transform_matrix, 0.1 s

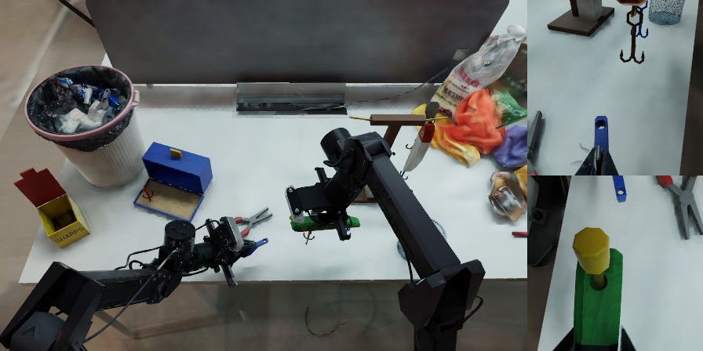R 373 -99 159, -8 30 -95, 97 23 -2, 24. L 339 50 83, 41 -84 -34, -90 -44 1, 3. Camera -1 6 867, 57 2 -82, 5 -100 1
right matrix: -0.211 0.974 -0.085 0.373 0.928 0.227 0.297 -0.099 0.308 -0.016 -0.951 0.159; gripper: 0.024
left matrix: 0.158 -0.898 0.412 0.339 -0.307 -0.441 -0.844 0.050 0.939 0.007 -0.345 0.083; gripper: 0.003

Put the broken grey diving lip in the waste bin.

right matrix: -0.211 0.974 -0.085 0.373 0.928 0.227 0.296 -0.099 0.307 -0.017 -0.951 0.159; gripper: 0.000
left matrix: 0.111 -0.962 0.251 0.335 -0.275 -0.272 -0.922 0.063 0.955 0.033 -0.294 0.130; gripper: 0.000
